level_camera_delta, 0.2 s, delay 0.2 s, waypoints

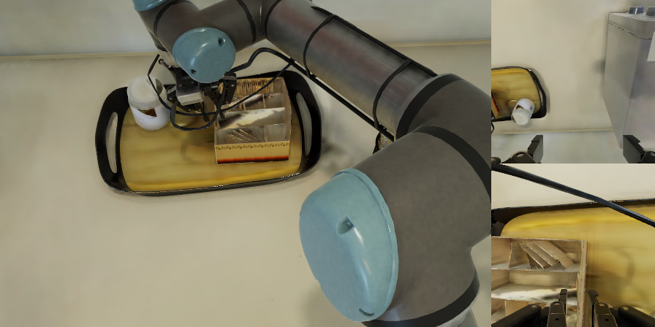R -81 766 596, 21 98 1, -98 21 -8, 26. L -458 431 378, 1 88 48, -100 0 2, 88. Camera 855, -2 85 53, 100 2 0

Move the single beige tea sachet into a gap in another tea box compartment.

R499501499500500500474
